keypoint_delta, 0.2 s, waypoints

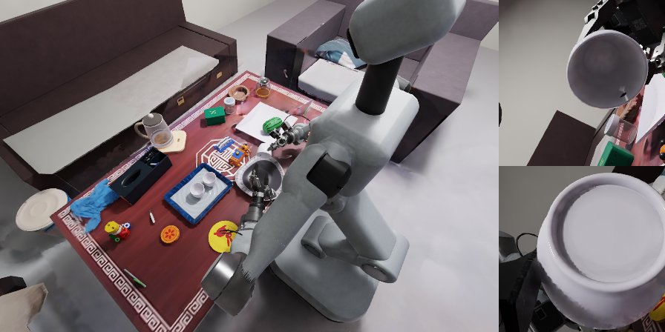R 71 822 635, -71 -19 -68, -47 85 26, 67. L 57 820 545, 13 -16 98, 49 87 8, 100. Camera 1035, 0 83 56, 100 0 0

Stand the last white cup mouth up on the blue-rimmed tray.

R500498501496500507505482497 L502502499502508500497500503
